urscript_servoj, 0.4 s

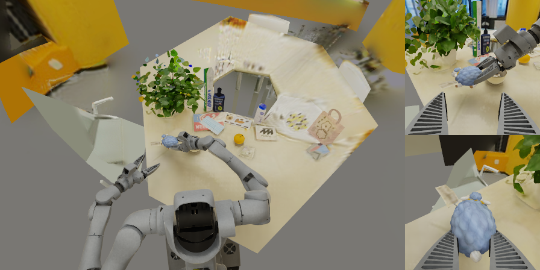R joints -26 -23 -39 -110 23 -58 20, 549 131 97, 41 68 -61, 85 -52 -1, 60. L joints 110 34 -44 -143 -38 26 -34, 391 251 194, 73 -52 -43, -59 -81 -2, 99. Camera -140 -25 1325, 51 -3 -86, -9 -100 -2
servoj([-0.4547, -0.4027, -0.6821, -1.9263, 0.4015, -1.0155, 0.3418]) # right
rq_move(128) # right
servoj([1.9118, 0.5898, -0.7719, -2.4962, -0.6679, 0.4540, -0.5985]) # left
rq_move(44) # left

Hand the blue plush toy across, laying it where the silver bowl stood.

servoj([-0.4821, -0.3824, -0.7382, -1.7894, 0.3541, -0.8649, 0.3348]) # right
rq_move(214) # right
servoj([1.9159, 0.5782, -0.7860, -2.4904, -0.6887, 0.4692, -0.6042]) # left
rq_move(40) # left
